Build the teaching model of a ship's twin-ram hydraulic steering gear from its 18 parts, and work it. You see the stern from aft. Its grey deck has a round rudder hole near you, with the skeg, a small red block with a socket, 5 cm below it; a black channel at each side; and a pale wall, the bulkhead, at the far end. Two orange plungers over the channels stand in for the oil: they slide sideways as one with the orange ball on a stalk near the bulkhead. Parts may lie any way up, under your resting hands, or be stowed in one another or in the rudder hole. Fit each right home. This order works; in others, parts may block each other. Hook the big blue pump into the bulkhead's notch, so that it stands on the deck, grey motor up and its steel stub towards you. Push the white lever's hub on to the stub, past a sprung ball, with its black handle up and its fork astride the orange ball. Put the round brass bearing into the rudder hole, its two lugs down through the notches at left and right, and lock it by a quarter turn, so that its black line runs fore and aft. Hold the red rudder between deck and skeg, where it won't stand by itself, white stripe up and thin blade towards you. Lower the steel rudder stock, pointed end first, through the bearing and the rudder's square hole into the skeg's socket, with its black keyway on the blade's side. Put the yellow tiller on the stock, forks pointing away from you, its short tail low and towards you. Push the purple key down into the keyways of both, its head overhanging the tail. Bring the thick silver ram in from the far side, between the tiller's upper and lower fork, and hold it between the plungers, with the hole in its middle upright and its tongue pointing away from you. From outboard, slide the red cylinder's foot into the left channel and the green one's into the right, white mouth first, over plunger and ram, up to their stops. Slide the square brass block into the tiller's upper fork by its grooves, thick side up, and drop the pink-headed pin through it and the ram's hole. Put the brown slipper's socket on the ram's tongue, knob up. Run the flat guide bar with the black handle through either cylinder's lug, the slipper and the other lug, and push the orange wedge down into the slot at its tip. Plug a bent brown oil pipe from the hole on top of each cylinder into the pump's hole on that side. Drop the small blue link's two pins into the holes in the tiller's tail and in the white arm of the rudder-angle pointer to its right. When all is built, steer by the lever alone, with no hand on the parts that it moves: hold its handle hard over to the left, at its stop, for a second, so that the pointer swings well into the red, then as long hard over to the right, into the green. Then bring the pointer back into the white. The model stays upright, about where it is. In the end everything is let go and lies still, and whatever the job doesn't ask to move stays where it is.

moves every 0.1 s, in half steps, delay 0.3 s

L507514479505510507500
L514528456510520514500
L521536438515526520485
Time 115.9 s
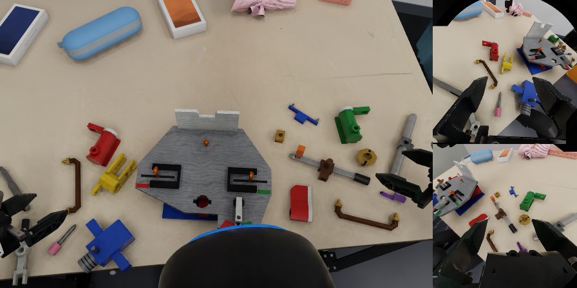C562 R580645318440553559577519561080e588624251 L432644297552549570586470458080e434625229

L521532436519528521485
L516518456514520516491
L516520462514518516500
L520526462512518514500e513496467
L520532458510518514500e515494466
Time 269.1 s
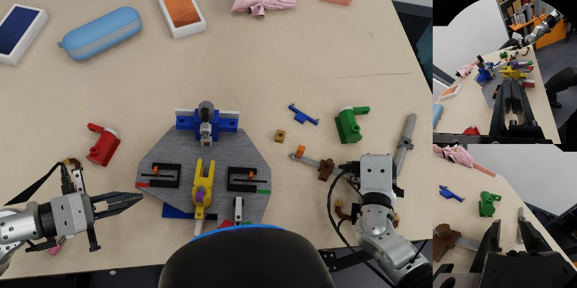C562 R584661330533527591591466477032e584631249 L474630296592519534525538411000e431595249

R528506504495516523500
R526506504497514522500
R528506504497516524500e493508503
R518500503498510516500
R516498504498508514500
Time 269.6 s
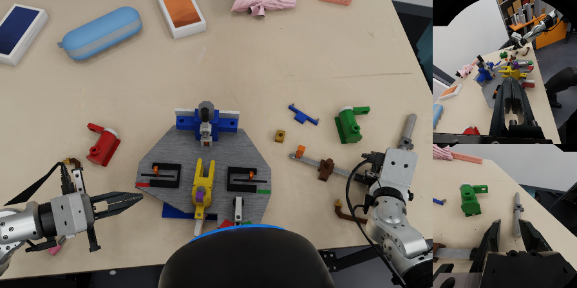C562 R592665329538540583592485465032e584632249 L474630296592519534525538411000e431595249

R516496504498508512500
R518500505498510514500
R516500504498508514500
R514500504498508514500
R512498504498508512500
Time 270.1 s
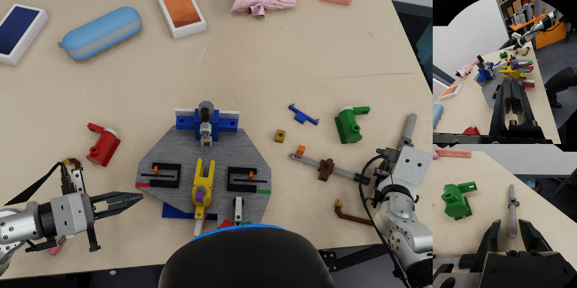C562 R595668329540547579591494458032e583633250 L474630296592519534525538411000e431595249

R507492505501506506500
R503490505
R501490504
R501488506
R501488506
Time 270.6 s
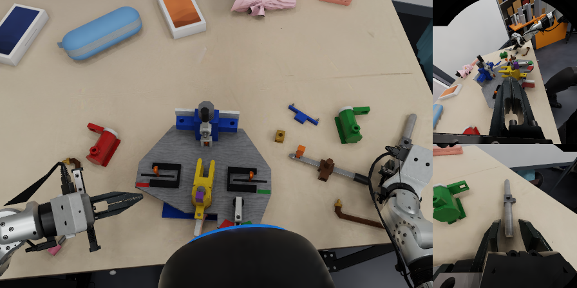C562 R597669329540551576589499454032e583633251 L474630296592519534525538411000e431595249

R501488506
R499490504
R497492504
R500494502
R502498500
hold
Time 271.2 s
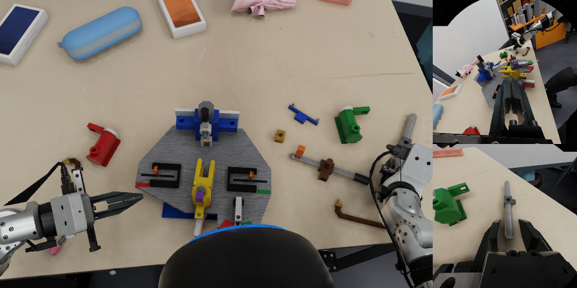C562 R597668330540551577589500454032e583633251 L474630296592519534525538411000e431595249

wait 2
R505506511
R509512522
R511520522
R507520509
R507518507
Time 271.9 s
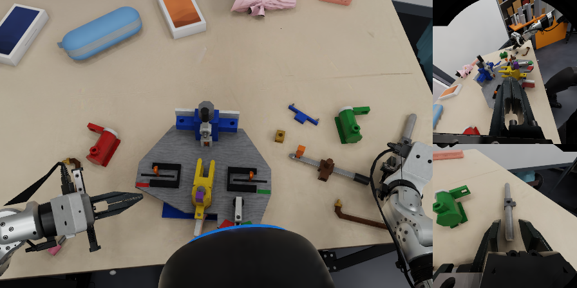C562 R598668331540550577589501454032e583633252 L474630296592519534525538411000e431595249

R505514509
R505514511
R503516508
R503516510
R505516511
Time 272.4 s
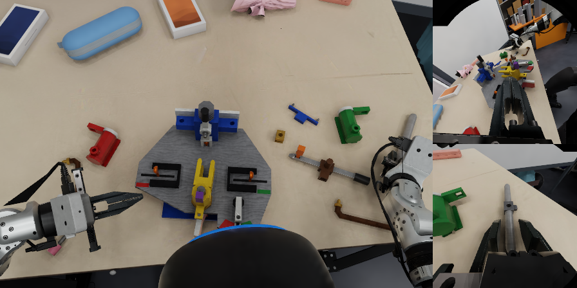C562 R600670334540550577588501453032e581634256 L474630296592519534525538411000e431595249

R503512507498498500468
R500510502498498500468
R496506499498498500482
R496506499498498500485
R496506499498498498485
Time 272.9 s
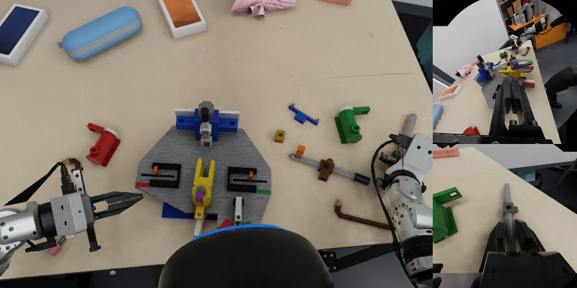C562 R601672337540550577588501453017e580634258 L474630296592519534525538411000e431595249

R496506499498498500485
R496506499
R496506499
R498506498
R498506498
R498506498
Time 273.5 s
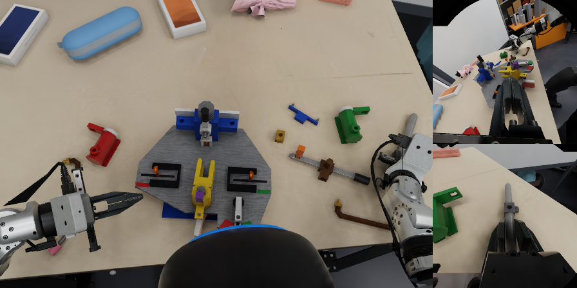C562 R601672337540550577589501454016e580634258 L474630296592519534525538411000e431595249

R498506498
R498504498
R498504498
R498504498
R498504498
hold
R500480500
R500456500
R482448497502486500490
R465442501508472499490
R453438505514462500490
